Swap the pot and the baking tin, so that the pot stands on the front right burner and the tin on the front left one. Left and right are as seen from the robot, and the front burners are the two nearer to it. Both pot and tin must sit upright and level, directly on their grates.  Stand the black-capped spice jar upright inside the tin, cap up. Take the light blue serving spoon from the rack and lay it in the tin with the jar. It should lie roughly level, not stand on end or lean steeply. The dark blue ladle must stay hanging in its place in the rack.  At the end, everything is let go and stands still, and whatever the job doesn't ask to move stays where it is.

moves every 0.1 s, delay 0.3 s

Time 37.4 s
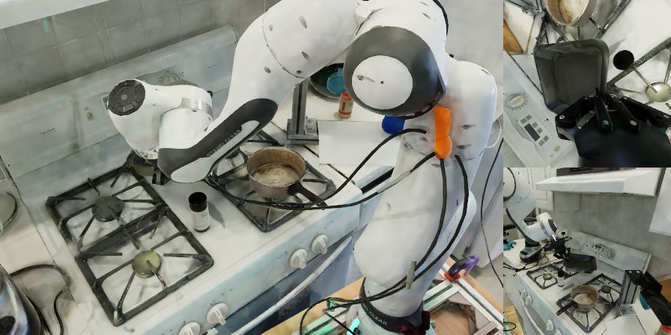C543 R450684443504590544491544411013e546569381

R506482410502462500490
R506490423502467500490
R505499435502472501490
R505521454501479501490
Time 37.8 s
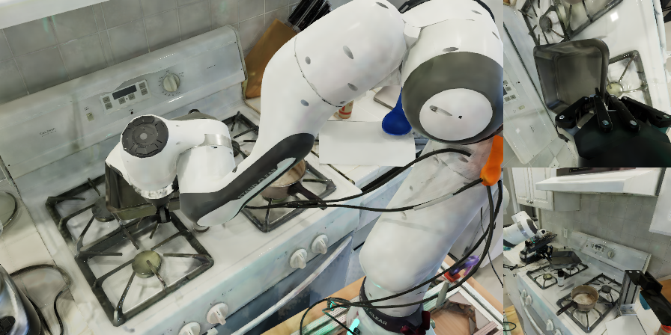C543 R448682413487590542527544414013e557566367

R504539466501484501490
R503556482501489500490
R501567492500494500490
R498564497498498500490
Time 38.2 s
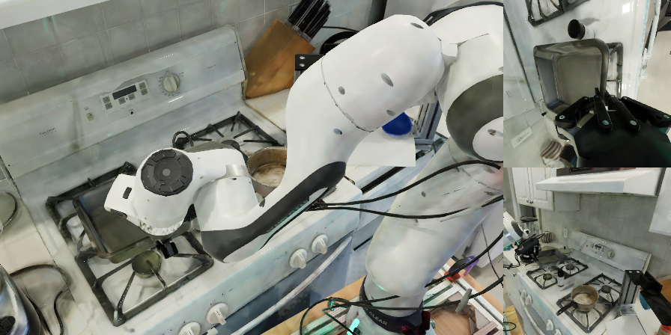C543 R448684393475589538549545426013e562566361

R494555497496500501490
R489539497496500501490
R484525496497500502490
R485513496
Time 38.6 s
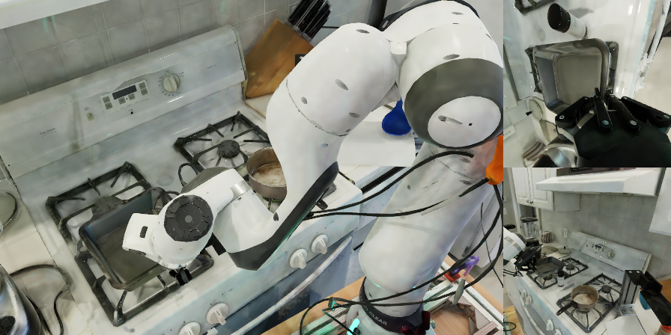C543 R451702391474588539555547431013e552566367

R490507496
R494505497499500500529
R497505497500501500529
R498505498500501499529
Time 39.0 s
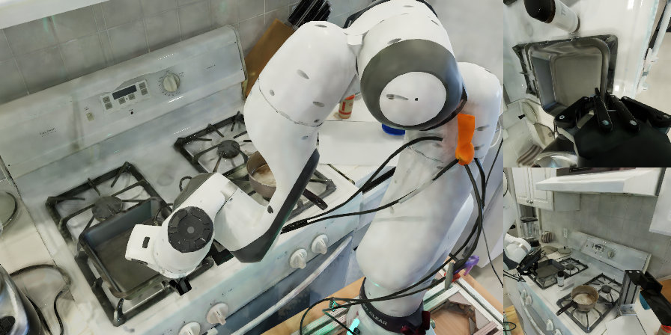C543 R449709390472589537554546430013e544569376

R497504498500501500519
R497501500500500500509
R497500501
R499499502
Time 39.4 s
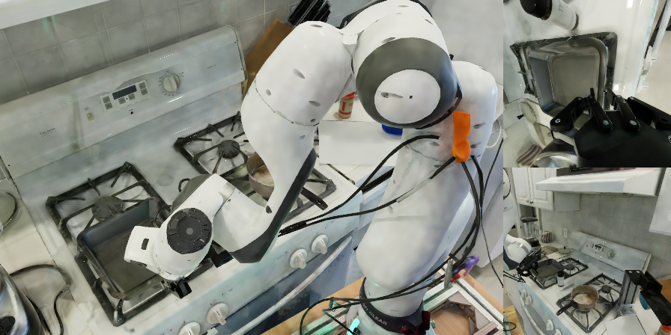C543 R449711389472589536554545429038e543569377

R500499502
hold
hold
hold
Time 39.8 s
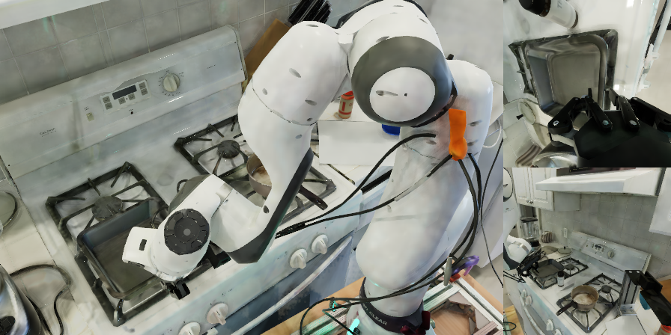C543 R448711389472589536554545429043e542569378

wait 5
R504491498
R507483495500501500500
R516469503499508502500
R527458512497514504500
R540448533495525508534
R550442550493533512534
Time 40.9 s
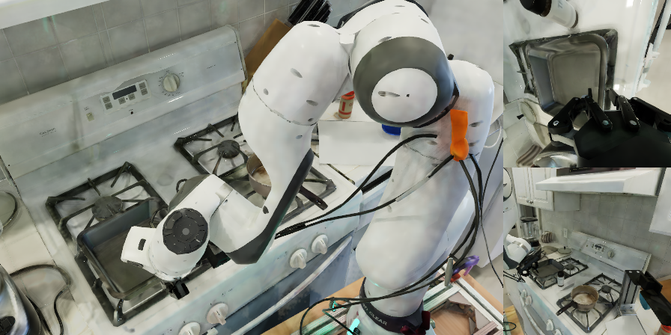C543 R448710389473590536553545428043e544569376

R556441564492539516531
R557442567491542518521
R558447567491543519511
R558452565491543518500
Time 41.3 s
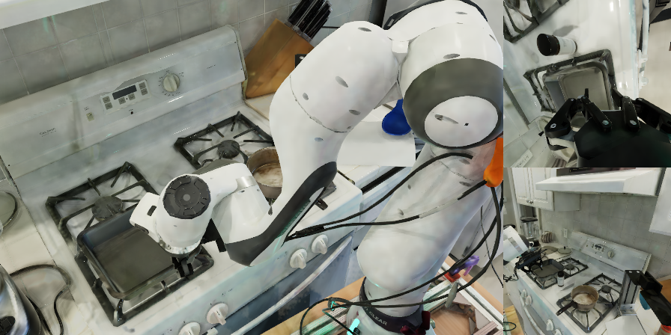C543 R457699399480591536529541414061e557566365

R559456563491542517500
R559458561492541517500
R560459562494541518500
R561460562495540518500
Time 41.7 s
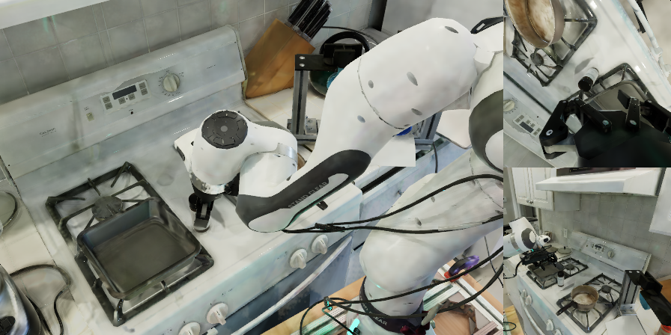C543 R472684422481591538482535408077e574567354

R563461561498538517500
R563461559499537517500
R564462557502535516500
R564462556504533516500
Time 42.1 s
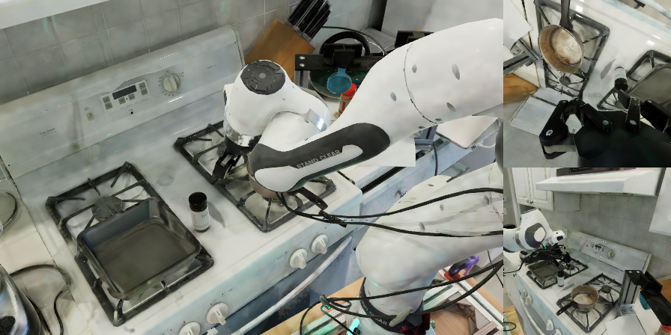C543 R489671444483589541441524423077e583570347

R565461556507531516500
R565460558510529515500
R566460558514527514500
R568460558517525512500
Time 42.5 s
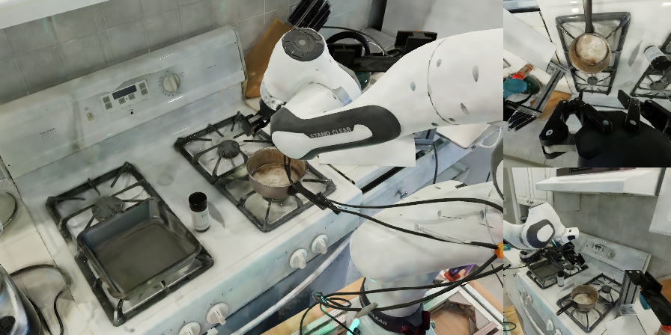C543 R509660462487586550415516450077e583573339

R570461557520523511500e467498497
R572462555522522509500e458495505
R568467553521520508500
R564474551520518508500
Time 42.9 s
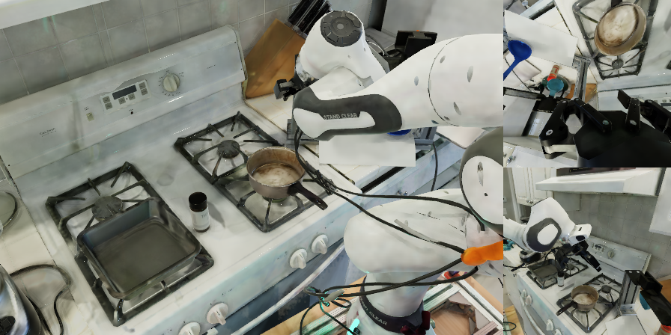C543 R529649480493576564403509478077e575574334

R550484547516514506500
R539491544512511505500
R522499539507507504500
R510503535504503504500
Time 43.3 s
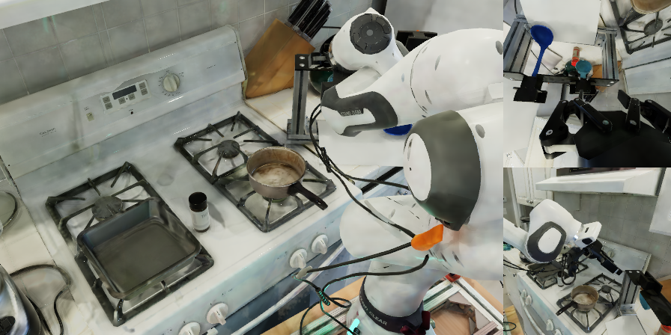C543 R551638494504560580400505501077e562573336

R502502525503500503500
R499500518502499503500
R499497511502499502500
R499495508
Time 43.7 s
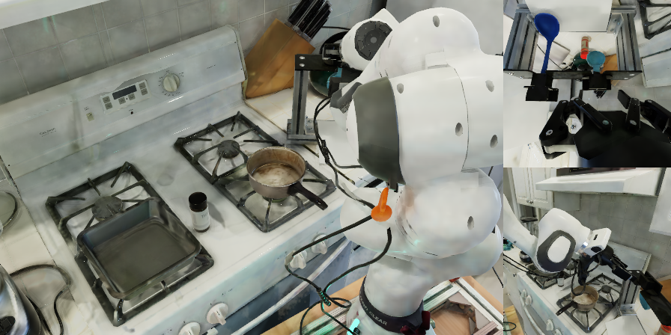C543 R559639503509555583400503510077e550570347

R499494506
R500494506502500502500
R501496505
R501498504
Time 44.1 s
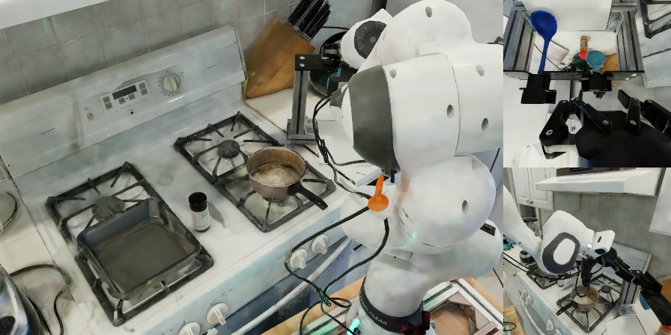C543 R559639505509555583400502509077e550569351

R500499503
hold
hold
hold
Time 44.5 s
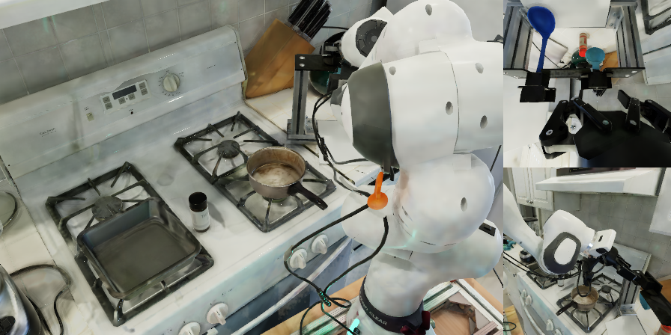C543 R559638506508553584400501509077e550569352

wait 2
R500504505
R501508512
R501513520
R502516526
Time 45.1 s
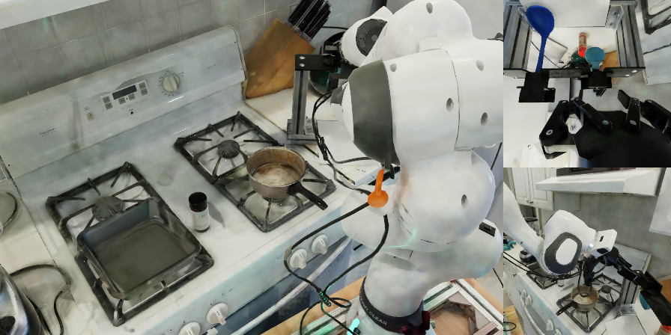C543 R559638507508554584400500509077e550569353

R502516527
R502514526
R502511524
R502509522
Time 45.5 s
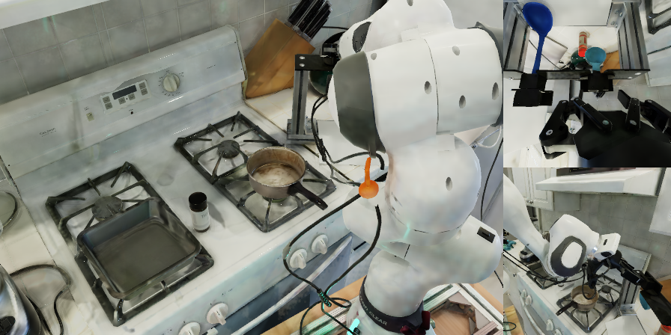C543 R559642511508553584400501509077e547568359

R502508520
R502508519
R502505513
R502502508
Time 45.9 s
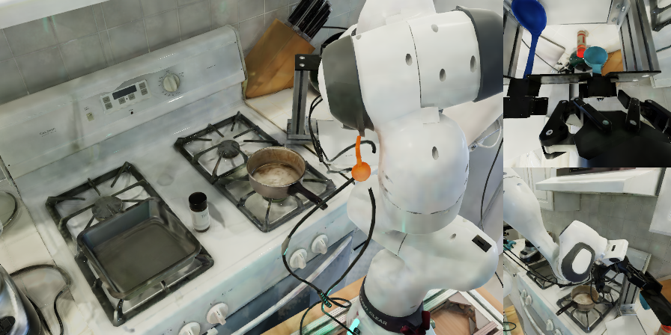C543 R559646517508554584401499510077e545568369

R502499504
R502498502
R502498501
hold
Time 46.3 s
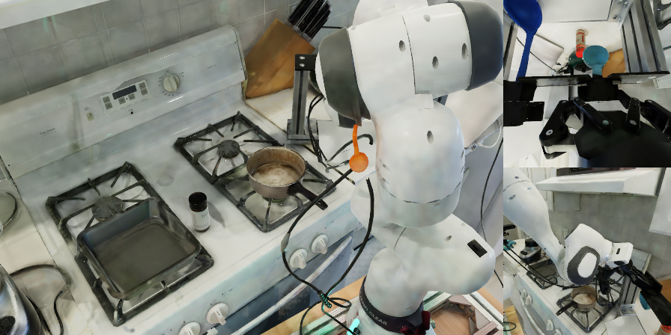C543 R559648521507554584400498510077e545568374

hold
R501500500500500499460
R500501500500500500460
R500500500500500500460
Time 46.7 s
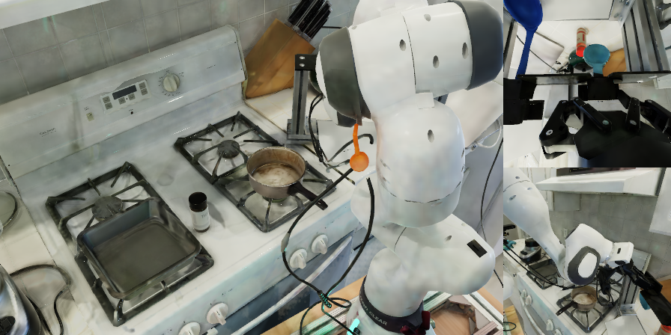C543 R560647521508554584400500509077e545568374

R500500500500500500460
R500500500500500500460
R500500500500500500460
R500500500500500500460
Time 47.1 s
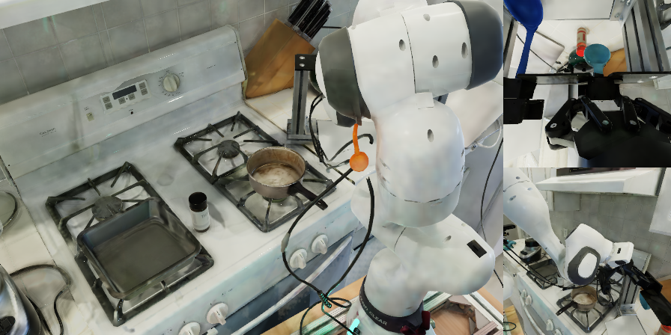C543 R560647521508553584400500509054e545568374

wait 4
R500496499
R500492498
R500490492
R499489487
R498494479
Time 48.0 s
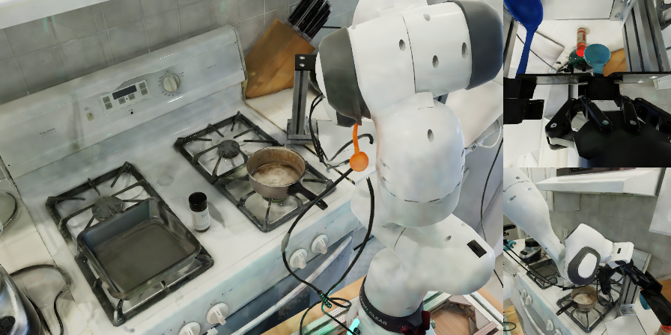C543 R560647521508553584400500509054e545568374

R497499473
R497502468
R498501465
R499500464498502499490
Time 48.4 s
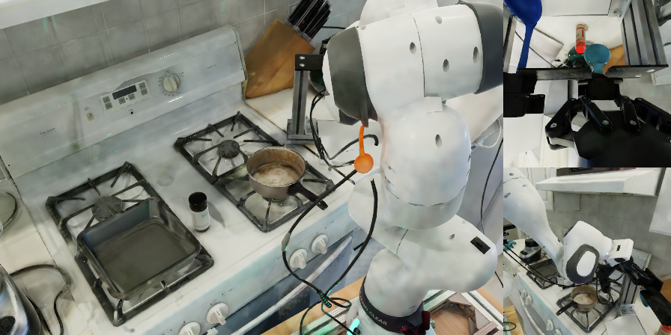C543 R560644520506552585400499508054e547568371

R499500463499503499490
R499500464499503499490
R499500464499503499490
R500500471498502499490
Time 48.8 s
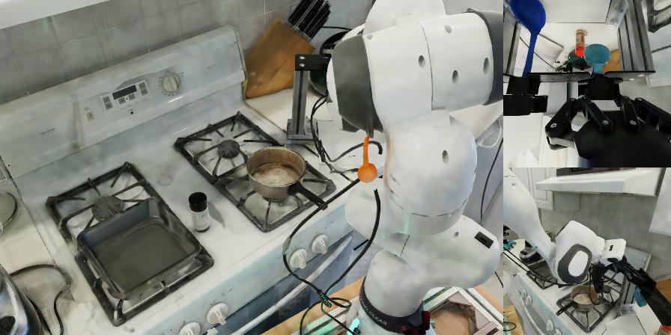C543 R559644514505552585400499507054e547568365

R501500478
R501500484
R501501488
R500502489
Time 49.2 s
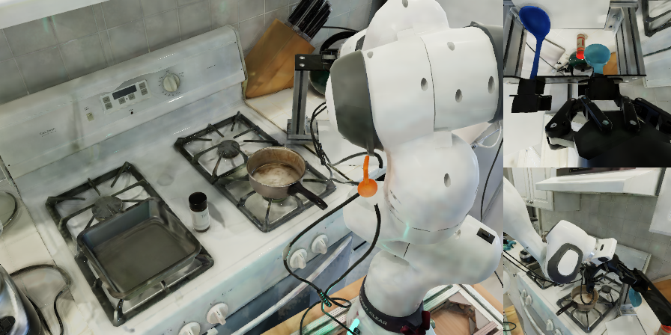C543 R558644508506552585400500507054e546569359

R500501491
R499500493
R500500496
hold
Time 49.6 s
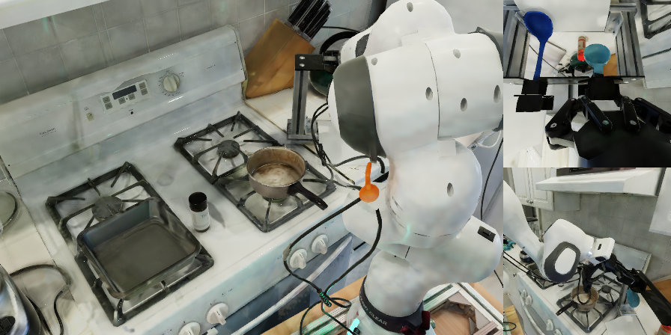C543 R558644506507553584400500508054e547569356

hold
hold
hold
hold
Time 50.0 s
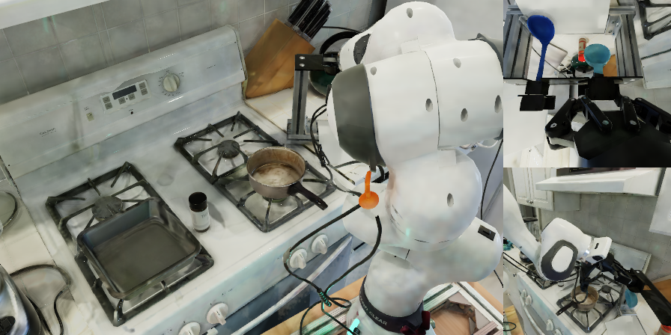C543 R558644504508554584400500509054e546570353

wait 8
R500499502
R500498502
R500498502
R500497502
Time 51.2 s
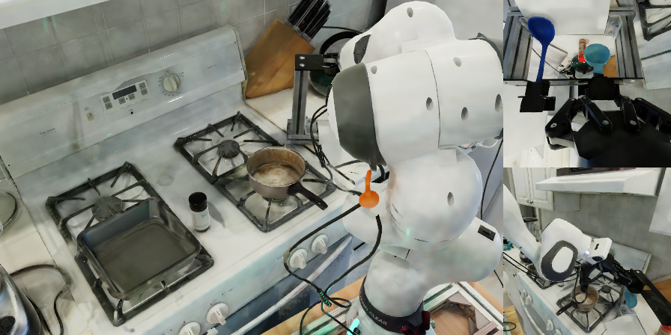C543 R558645504508554584400500509054e546569354

R500498502
hold
hold
hold
hold
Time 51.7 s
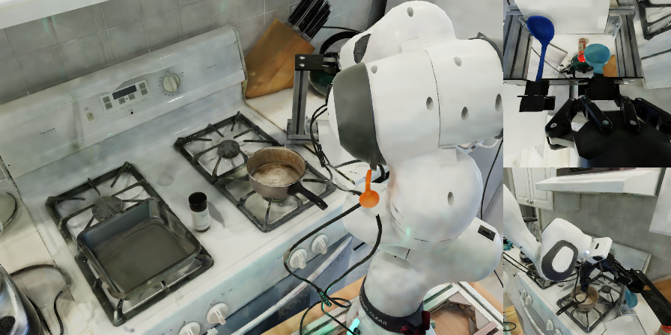C543 R558644504507554584400500509054e546569354

hold
R499500490
R498500480
R495500467
R492501454
R476507444493499498490
R462512438488497496490
R442517436481495494490
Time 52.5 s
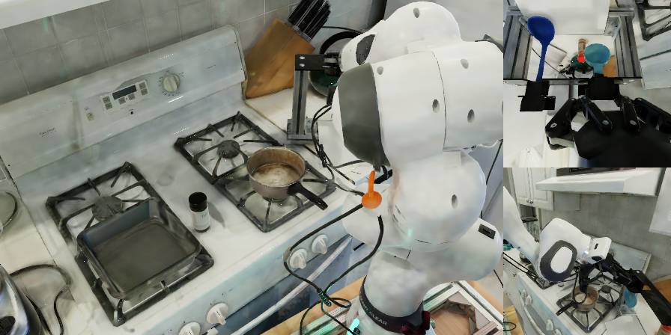C543 R558644502506554584400500507054e548570351

R429520436477493494490
R422524438473492493490
R419525442471491494490
R418527447469490494490
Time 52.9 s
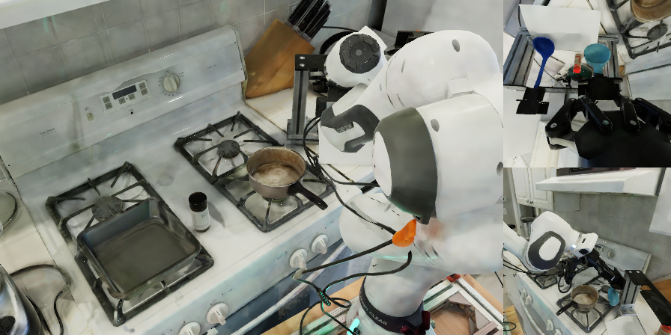C543 R546649489506565576400507502054e558573337

R416529450468490493490
R414533452466489493490
R411535453465489492490
R409536453464489492490
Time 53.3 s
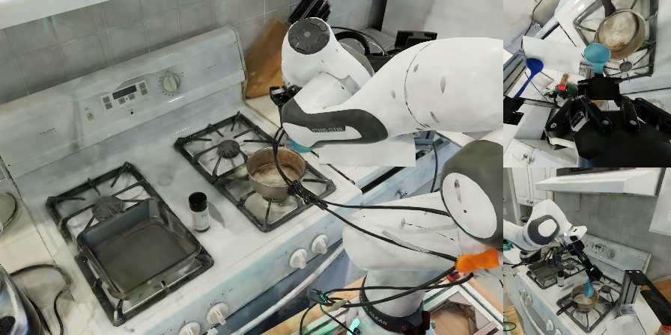C543 R524655472507582557401514491054e571573334

R408536452464489491490
R407536451463489491490
R407535450463489491490
R407534450463489491490
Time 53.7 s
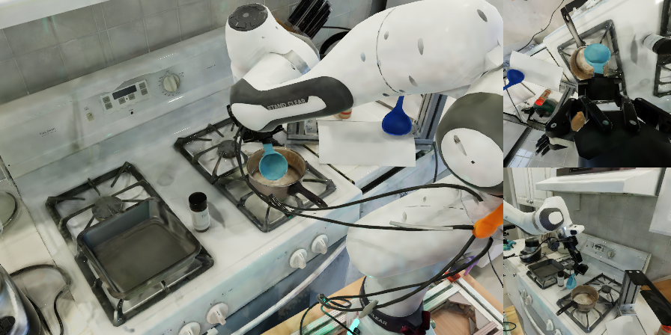C543 R501663459509594532405518476054e569568351

R407533449463489491490
R407532448462490491490
R407531446462490490490
R407531446462490490490
